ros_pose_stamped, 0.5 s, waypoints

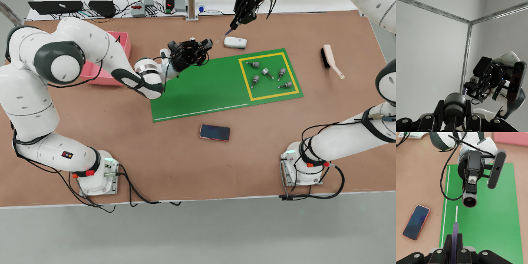R 435 -144 446, -20 45 -87, 97 21 -11, 10. L 430 -45 355, 16 -83 53, 13 55 82, 30. Camera -174 26 1018, 31 -2 -95, -4 -100 1
right_pose: {position: {x: 0.4352, y: -0.1440, z: 0.4462}, orientation: {x: -0.619, y: -0.743, z: -0.112, w: 0.228}}
right_gripper: {position: 0.0099}
left_pose: {position: {x: 0.4298, y: -0.0452, z: 0.3552}, orientation: {x: 0.471, y: 0.102, z: -0.022, w: 0.876}}
left_gripper: {position: 0.0299}

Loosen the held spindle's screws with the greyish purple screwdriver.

right_pose: {position: {x: 0.4551, y: -0.1443, z: 0.4415}, orientation: {x: -0.694, y: -0.647, z: -0.038, w: 0.312}}
right_gripper: {position: 0.0003}
left_pose: {position: {x: 0.4245, y: -0.0457, z: 0.3653}, orientation: {x: 0.478, y: -0.033, z: 0.209, w: 0.853}}
left_gripper: {position: 0.0000}
